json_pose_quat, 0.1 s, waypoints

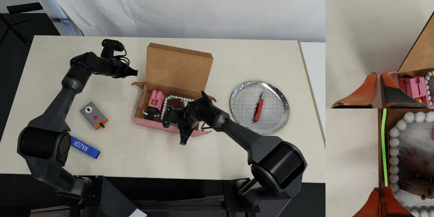R 230 -70 85, 0 16 -99, 98 -20 -3, 3. L 434 145 176, 40 -41 -82, -35 -89 28, 4. Camera -5 -2 885, 37 1 -93, 2 -100 0
{"right": {"position": [0.230, -0.070, 0.085], "rotation": [0.064, -0.772, -0.630, -0.051], "gripper": 0.003}, "left": {"position": [0.434, 0.145, 0.176], "rotation": [0.184, 0.943, -0.139, 0.241], "gripper": 0.004}}

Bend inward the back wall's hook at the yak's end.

{"right": {"rotation": [0.059, -0.769, -0.635, -0.052], "gripper": 0.000}, "left": {"position": [0.433, 0.171, 0.076], "rotation": [0.139, 0.975, 0.049, 0.165], "gripper": 0.000}}
